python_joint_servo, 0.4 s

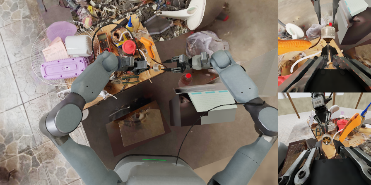R joints -150 -54 96 60 81 9 -63, 598 -20 94, 0 92 -40, 100 0 0, 39. L joints 124 61 -60 -76 -85 -12 44, 596 52 59, 14 -71 -69, -99 -4 -16, 7. Camera 278 107 1055, 17 0 -99, 2 -100 0
right.servo_j([-2.621, -0.940, 1.684, 1.053, 1.421, 0.159, -1.106])
right.gripper.move(0.039)
left.servo_j([2.167, 1.071, -1.051, -1.326, -1.487, -0.212, 0.762])
left.gripper.move(0.007)

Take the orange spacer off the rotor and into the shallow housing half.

right.servo_j([-2.619, -0.938, 1.676, 1.068, 1.421, 0.158, -1.086])
right.gripper.move(0.038)
left.servo_j([2.166, 1.071, -1.051, -1.323, -1.487, -0.214, 0.764])
left.gripper.move(0.000)
